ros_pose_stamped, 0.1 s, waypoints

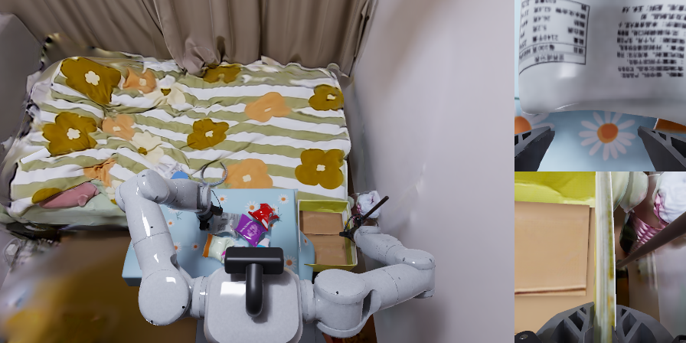R 373 -435 -59, 43 -1 -90, -2 -100 0, 8. L 386 217 27, 0 -5 -100, -100 2 -1, 61. Camera -102 -13 1311, 50 1 -86, 2 -100 0
right_pose: {position: {x: 0.3734, y: -0.4355, z: -0.0594}, orientation: {x: 0.976, y: -0.009, z: 0.219, w: 0.001}}
right_gripper: {position: 0.0081}
left_pose: {position: {x: 0.3860, y: 0.2171, z: 0.0273}, orientation: {x: 0.701, y: -0.713, z: 0.019, w: 0.016}}
left_gripper: {position: 0.0612}

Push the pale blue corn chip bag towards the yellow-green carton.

right_pose: {position: {x: 0.3733, y: -0.4351, z: -0.0595}, orientation: {x: 0.975, y: -0.005, z: 0.223, w: -0.004}}
right_gripper: {position: 0.0000}
left_pose: {position: {x: 0.3844, y: 0.2066, z: 0.0202}, orientation: {x: 0.704, y: -0.709, z: 0.022, w: 0.017}}
left_gripper: {position: 0.0625}
